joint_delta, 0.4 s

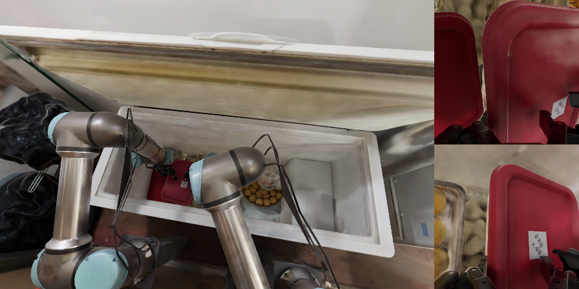R joints 118 -13 93 -169 -58 32, 379 220 279, -26 47 -84, 14 88 45, 71. L joints 96 -16 100 -138 -116 -154, 383 349 271, -48 -49 -72, -4 -81 58, 69. Camera 182 -47 1456, 36 12 -92, 15 -99 -7

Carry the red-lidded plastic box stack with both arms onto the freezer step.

R488452541515495478460 L483464530499478486460
